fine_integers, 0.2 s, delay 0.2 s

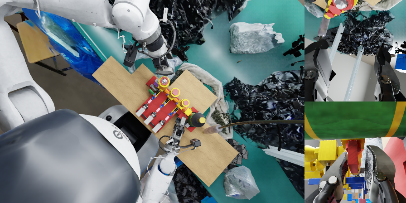R 341 -163 130, 93 36 -2, -2 -1 -100, 22. L 411 50 416, 6 -54 -84, 81 52 -27, 58. Camera 241 -31 985, 6 6 -100, 69 -73 0
34111,-16290,12982,-13766,9448,-9267,2211,41121,4965,41611,12367,24603,-6767,5770

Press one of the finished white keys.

34128,-15964,13388,-13715,9302,-9239,2306,41116,4957,41622,12375,24599,-6768,5850
